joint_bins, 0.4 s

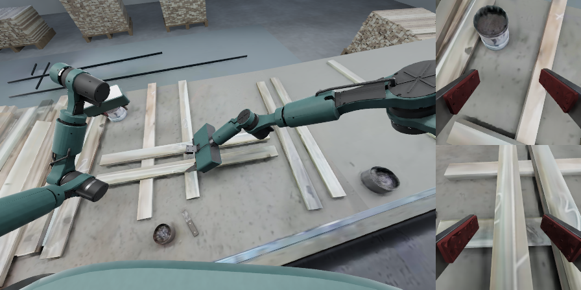R joints 10 103 132 57 5 27 -98, 508 138 67, -15 69 -70, 98 20 0, 70. L joints -143 -83 115 -105 6 116 -50, 697 462 141, 45 28 -85, 53 -85 0, 70. Base. Head 3 58. Camera 260 3 570, 54 4 -84, 4 -100 -3

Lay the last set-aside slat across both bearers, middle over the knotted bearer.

141 99 132 169 132 96 131 207 128 128 128 128 128 128 128 206 128 128 128 128 128
